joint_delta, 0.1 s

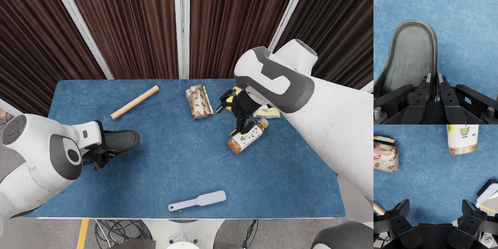R joints 2 15 2 -119 31 116 0, 513 -117 183, -24 45 -86, -87 -50 -2, 82. L joints -2 -12 10 -160 -29 150 57, 389 274 146, 13 -27 -96, -93 -38 -2, 9. Camera 199 -8 883, 39 3 -92, 6 -100 -1

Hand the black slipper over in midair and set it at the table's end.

R491533488537462490475499 L532539543546536456577491
